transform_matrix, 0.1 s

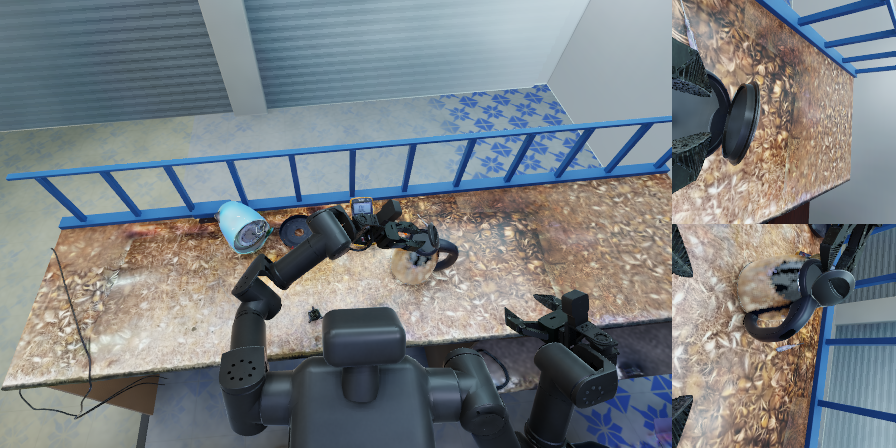R 264 -449 247, 76 31 -58, 36 -93 -2, 95. L 488 -226 222, 15 -86 -49, -98 -18 0, 33. Camera -121 29 1226, 56 1 -83, -2 -100 -3
right matrix: 0.548 0.360 0.755 0.264 0.191 -0.933 0.306 -0.449 0.815 -0.023 -0.580 0.247; gripper: 0.095
left matrix: 0.083 -0.985 0.155 0.488 -0.478 -0.175 -0.861 -0.226 0.874 -0.003 -0.485 0.222; gripper: 0.033

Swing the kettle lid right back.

left matrix: 0.082 -0.984 0.156 0.489 -0.470 -0.177 -0.865 -0.232 0.879 -0.002 -0.477 0.228; gripper: 0.034
